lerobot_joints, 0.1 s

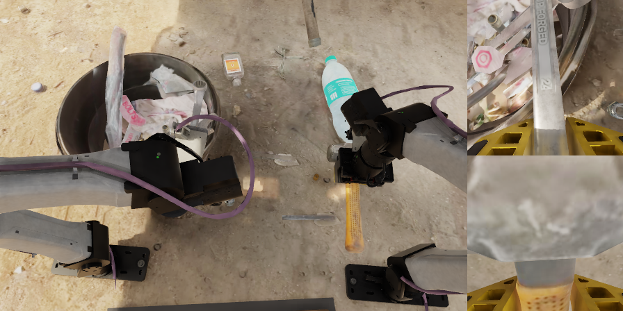R joints 25 77 49 -57 2 26, 206 -220 76, 10 0 -100, -1 -100 0, 33. L joints -73 73 56 -66 -36 -65, 157 132 149, 59 9 -80, -5 -99 -15, 21. Camera -113 12 734, 48 4 -88, 8 -100 -1
{"right_j1.pos": 25.2, "right_j2.pos": 77.0, "right_j3.pos": 49.1, "right_j4.pos": -57.3, "right_j5.pos": 2.5, "right_j6.pos": 25.9, "right_grip.pos": 35, "left_j1.pos": -72.7, "left_j2.pos": 72.8, "left_j3.pos": 55.6, "left_j4.pos": -66.4, "left_j5.pos": -36.1, "left_j6.pos": -64.6, "left_grip.pos": 23}

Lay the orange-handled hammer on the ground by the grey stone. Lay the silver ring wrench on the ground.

{"right_j1.pos": 24.3, "right_j2.pos": 79.1, "right_j3.pos": 48.0, "right_j4.pos": -55.5, "right_j5.pos": 1.8, "right_j6.pos": 24.5, "right_grip.pos": 0, "left_j1.pos": -74.0, "left_j2.pos": 74.1, "left_j3.pos": 54.1, "left_j4.pos": -60.5, "left_j5.pos": -30.6, "left_j6.pos": -62.2, "left_grip.pos": 0}
